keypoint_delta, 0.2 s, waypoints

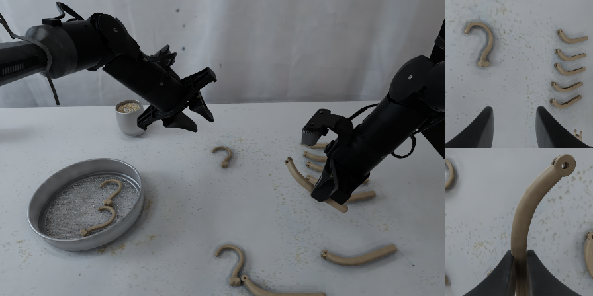R 165 386 347, -37 93 6, 44 12 89, 11. L -45 322 471, 56 78 28, 81 -59 2, 32. Camera 485, 0 64 77, 100 1 0

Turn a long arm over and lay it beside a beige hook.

R465455508435455532434466500 L470458470537448497556475472
